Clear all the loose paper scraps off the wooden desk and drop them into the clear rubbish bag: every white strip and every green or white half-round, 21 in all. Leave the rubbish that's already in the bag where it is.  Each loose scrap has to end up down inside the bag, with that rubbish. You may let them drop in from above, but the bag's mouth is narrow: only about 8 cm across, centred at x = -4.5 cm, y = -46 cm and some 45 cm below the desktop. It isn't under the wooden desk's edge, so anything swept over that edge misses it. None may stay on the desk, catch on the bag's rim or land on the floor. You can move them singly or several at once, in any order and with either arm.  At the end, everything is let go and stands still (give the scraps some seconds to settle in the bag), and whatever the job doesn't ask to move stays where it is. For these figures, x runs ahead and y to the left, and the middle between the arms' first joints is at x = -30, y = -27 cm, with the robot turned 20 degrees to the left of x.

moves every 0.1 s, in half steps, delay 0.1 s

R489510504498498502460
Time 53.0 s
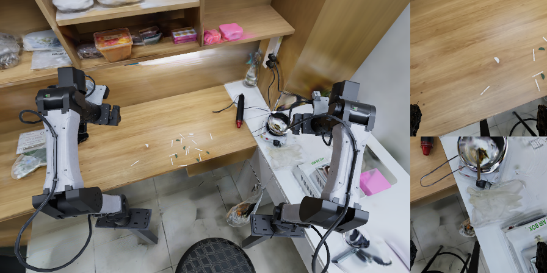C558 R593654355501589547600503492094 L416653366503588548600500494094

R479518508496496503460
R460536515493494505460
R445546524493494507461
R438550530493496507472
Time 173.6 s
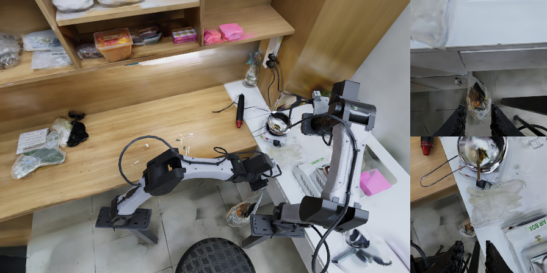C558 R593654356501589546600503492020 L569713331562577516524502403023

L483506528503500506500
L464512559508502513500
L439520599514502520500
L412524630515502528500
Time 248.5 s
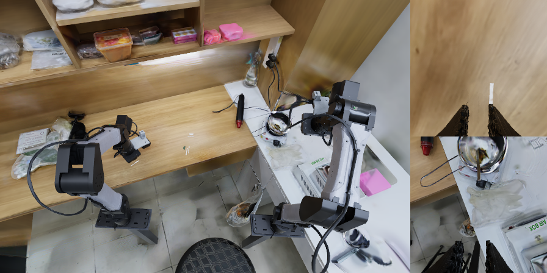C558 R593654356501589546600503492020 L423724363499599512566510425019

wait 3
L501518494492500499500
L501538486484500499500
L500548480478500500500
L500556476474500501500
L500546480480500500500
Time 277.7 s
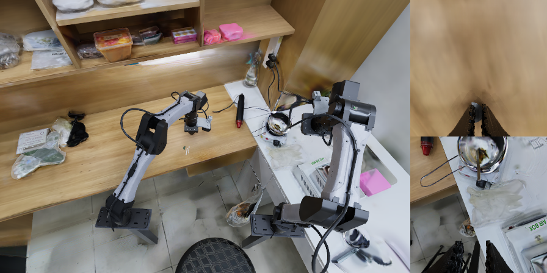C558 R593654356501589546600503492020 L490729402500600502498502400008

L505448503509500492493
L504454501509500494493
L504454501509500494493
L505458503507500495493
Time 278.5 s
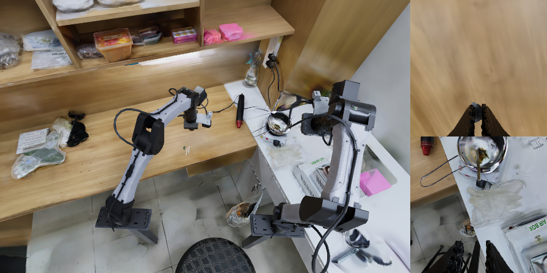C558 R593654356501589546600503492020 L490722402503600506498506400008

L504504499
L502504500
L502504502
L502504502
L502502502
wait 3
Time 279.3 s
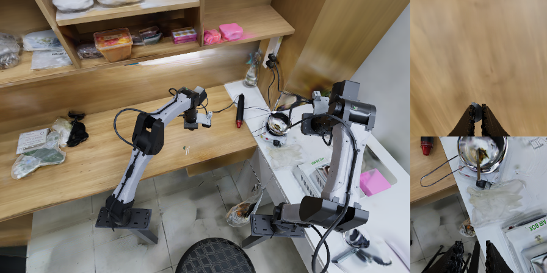C558 R593654356501589546600503492020 L490722402503600506498507400008

L512502490502498498493
L523500480
L542496464507496493493
L563484454512494488493
L578476449515492483493
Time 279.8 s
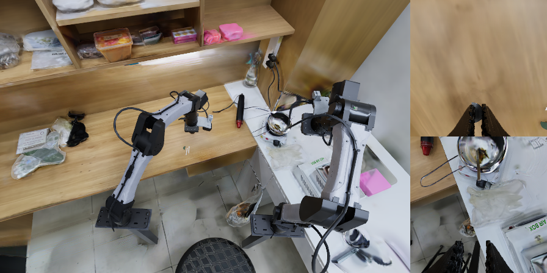C558 R593654356501589546600503492020 L493725396503600505497505400008

L583472456517488481493
L582478461516486479493
L576484460514484479493
L576486458512484479493
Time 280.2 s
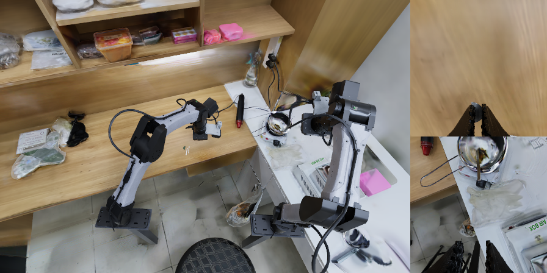C558 R593654356501589546600503492020 L504723386509599511500511401008

L578484457512486477493
L580482459510486478493
L578480457510486476493
L580480459510484476493
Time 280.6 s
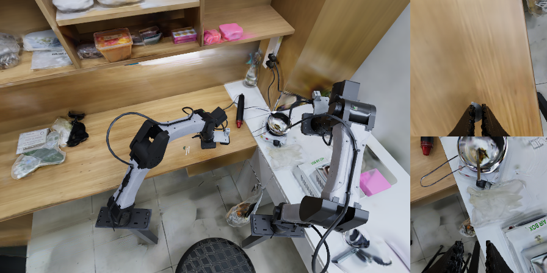C558 R593654356501589546600503492020 L515723377516597515503515401008

L577482455507486474493
L582480457507486474493
L580480457505486473493
L582480457505486473493
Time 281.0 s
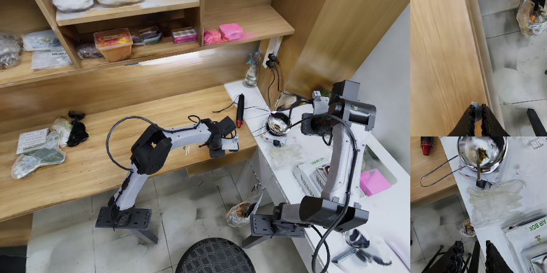C558 R593654356501589546600503492020 L526723367524595517508516402008

L581480455503486473493
L583478454503486471493
L583478454501486471493
L581480455501486471493
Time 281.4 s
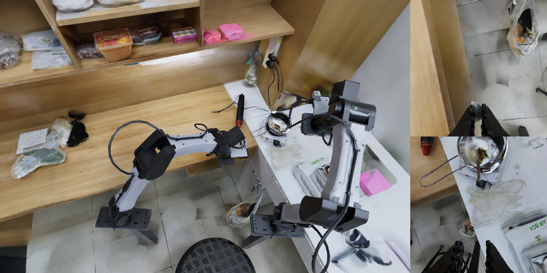C558 R593654356501589546600503492020 L537722358532593518512515402008

L583480454499486470493
L583482452499488470493
L583488452497488472493
L582492450495488472493
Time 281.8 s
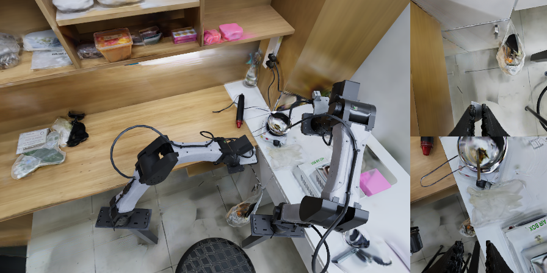C558 R593654356501589546600503492020 L547720348542589518516513402008

L585496452493488473493
L583502456493490475493
L581506463494490477493
L574512472494490481493
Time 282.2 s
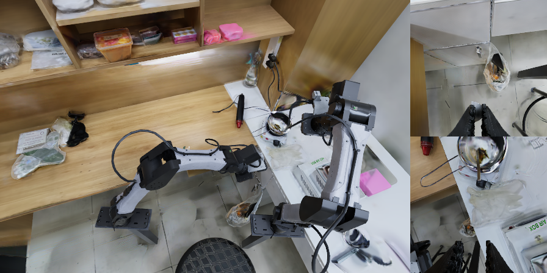C558 R593654356501589546600503492020 L556718339551585517519508402008

L567512478495492483493
L558510485495492485493
L553510490497492484493
L550510493497494486493
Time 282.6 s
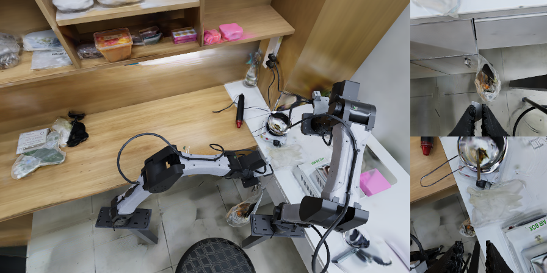C558 R593654356501589546600503492020 L562718335554582516521505402008

L548512493498494488493
L545512492498494488493
L545512492498496488493
L543512492498496488493
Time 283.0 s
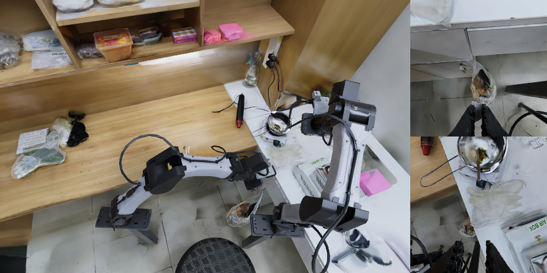C558 R593654356501589546600503492020 L564718333556581515522503402008

L542514494498496490493
L536514499499496492493
L533514502501496492493
L531512502501496492493
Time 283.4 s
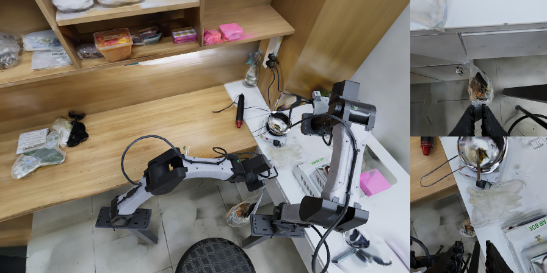C558 R593654356501589546600503492020 L566718332557581515522502403008

L529514503501496492493
L527514503501496494493
L523514502
L515506503
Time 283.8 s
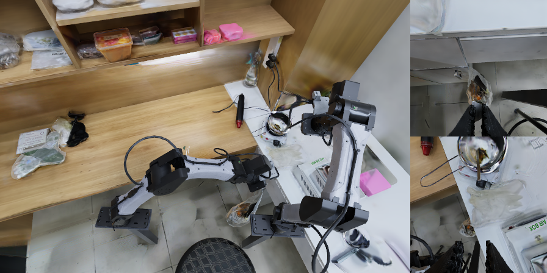C558 R593654356501589546600503492020 L568720331559580515523501403008

L509498504
L505494505
L503496504
hold
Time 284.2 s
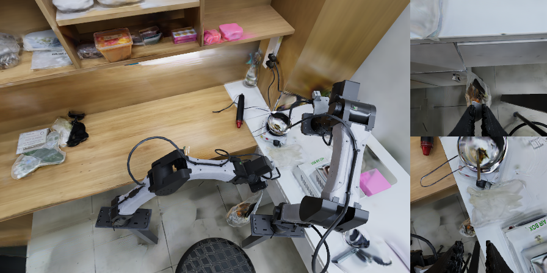C558 R593654356501589546600503492020 L570719331560578515523501403008

L496502503
L496502503
hold
hold
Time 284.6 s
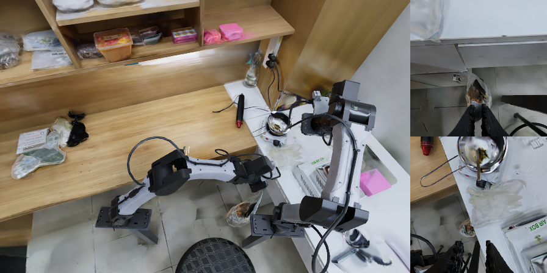C558 R593654356501589546600503492020 L570719332560578516524501403008

hold
L498502500498500500514
L498502500498500500514
L498502500498500500511
hold
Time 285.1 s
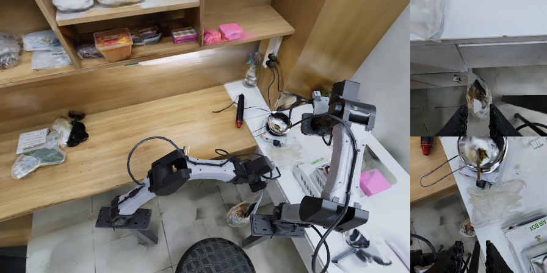C558 R593654356501589546600503492020 L570719332560578516524501403021

hold
hold
hold
L488504512496496503500
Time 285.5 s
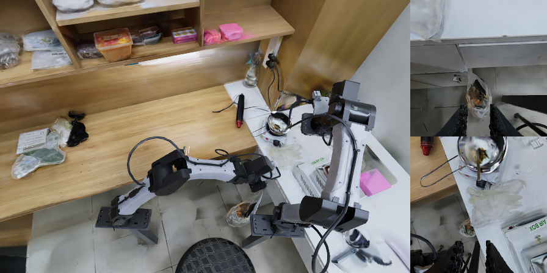C558 R593654356501589546600503492020 L570719332560578516524501403021

L457510555492484510500
L410518610485464519500
L346526669475440531500
L282530698466420539500
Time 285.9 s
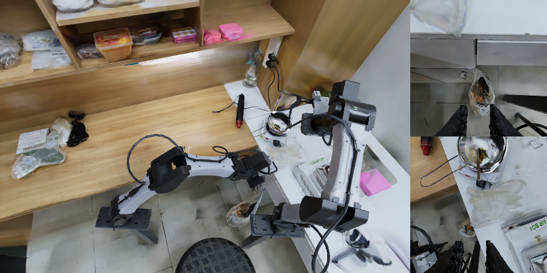C558 R593654356501589546600503492020 L562722345554582520537498407021

L321516632471440532500
L299494610469434528500
L278478589464428527500
L234476579459414532500
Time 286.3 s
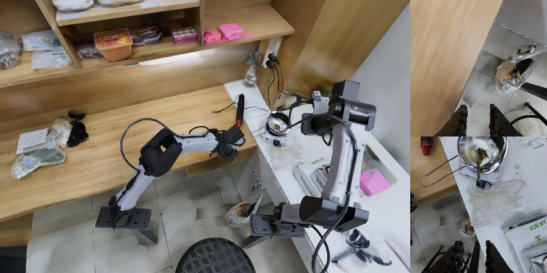C558 R593654356501589546600503492020 L532728371530592523570494429021

L292474554468434524500
L294478528466434525500
L312480494464440523500
L322478474464444523500
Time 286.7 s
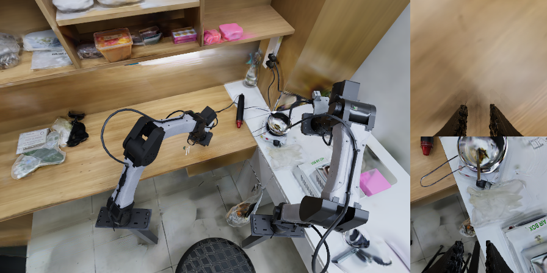C558 R593654356501589546600503492020 L500728386513598517593494463021

L355474472471454518500
L409474468480472512500
L456476459485490507500
L480476457489498504500
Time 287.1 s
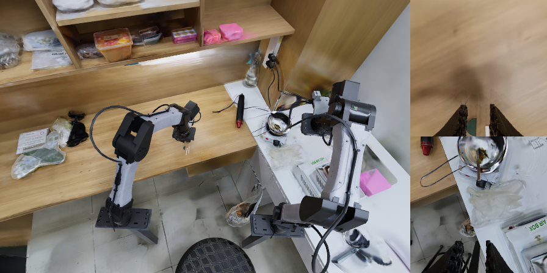C558 R593654356501589546600503492020 L483727388505599510599497483021

L483476460491500504500
L483476462492500503500
L483476462492502503500
L486478468494502503500
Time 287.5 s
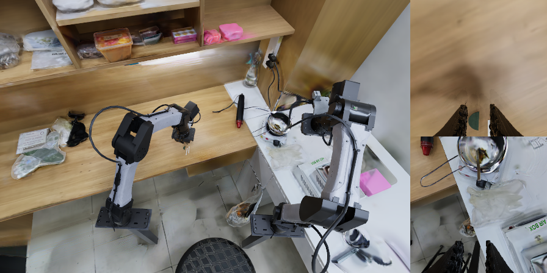C558 R593654356501589546600503492020 L482726385504600509599497484021

L492486479
L494498487
L497504492
L497504496
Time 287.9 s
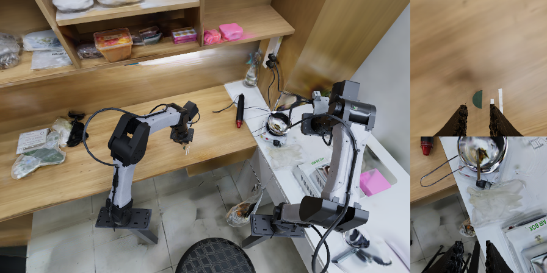C558 R593654356501589546600503492020 L481724383503600507599498483021

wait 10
L498522498494500503500
L495542493491500508500
L494552489487500508500
L492562487486500511500
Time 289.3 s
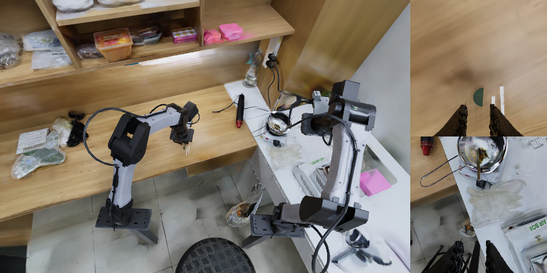C558 R593654356501589546600503492020 L480725382502600506599499483021

L490558488486500511500
L492550489487500508500
L492544491489500508500
L492542491491500508500
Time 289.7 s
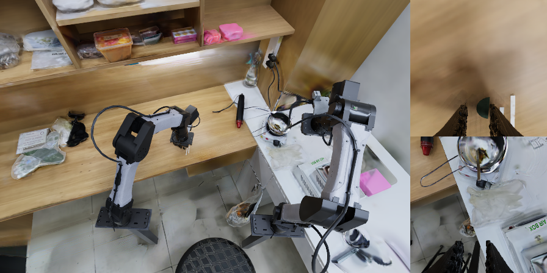C558 R593654356501589546600503492020 L479731381499600501599501483021

L492540491491500508500
L492544489489500508500
L490546490489500508496
L490548488489500508500
L490548488489500508490
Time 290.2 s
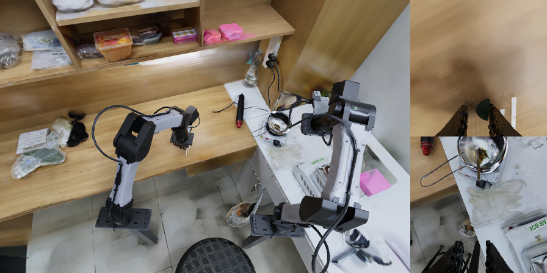C558 R593654356501589546600503492020 L480731381500600501599500483018

L490550488489500508492
L490550488490500510487
L490550488488500510491
L492534491493500507493
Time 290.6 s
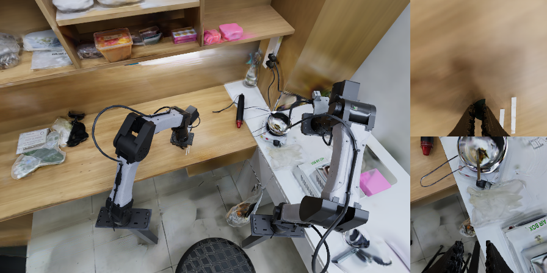C558 R593654356501589546600503492020 L480731381499600501599501483008

L495518497497500505493
L499498504502500500493
L504476509508500497493
L506456513511500494493
L510434519517500491493
L509442517515500491493
L504460511511500494493
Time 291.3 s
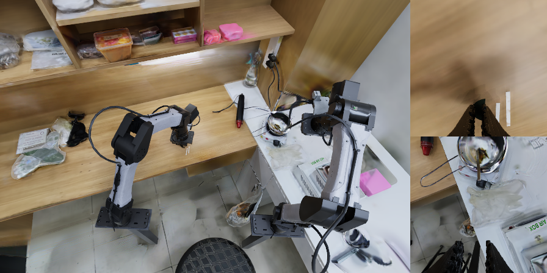C558 R593654356501589546600503492020 L480725382503600505599498483008

L501482506
L501492504
L501492504
L501492506
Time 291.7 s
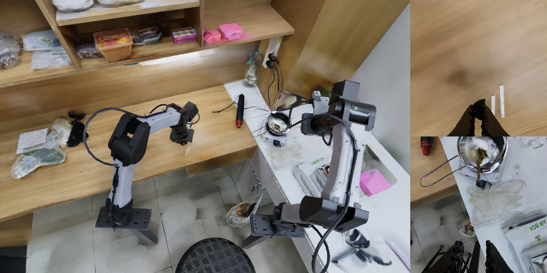C558 R593654356501589546600503492020 L481724382503600506599498483008

L501492506
L501492506
L503492506
L503492506
L503494504
L501496504
L502498502
L500500502
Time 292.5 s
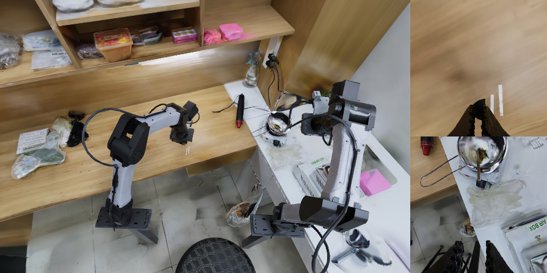C558 R593654356501589546600503492020 L481723382504600507599497483008

hold
L514500499502506500493
L557502498507520495493
L616504491516542489493
L687504476527566483493
L746506457538584475493
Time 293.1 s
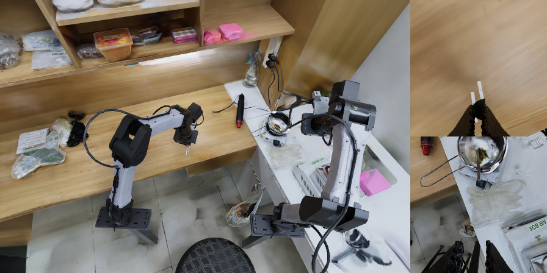C558 R593654356501589546600503492020 L493722379509599512595495468008

L780512428543596470493
L696524450531568478493
L696520428532568476493
L704508404535572469493
